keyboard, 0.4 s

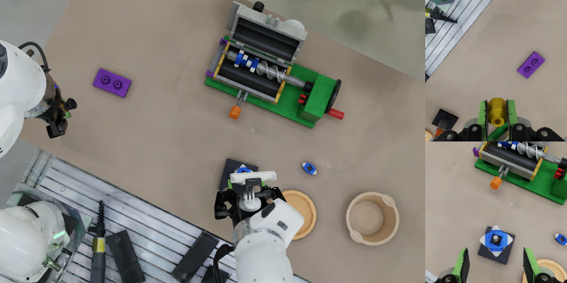R 72 1065 31, -4 81 58, 100 0 8, 60. L -294 981 174, 0 100 0, -31 0 95, 23. Camera 1325, 0 99 11, 100 0 0

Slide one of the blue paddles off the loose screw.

R> a1 f14 w12 L> x23
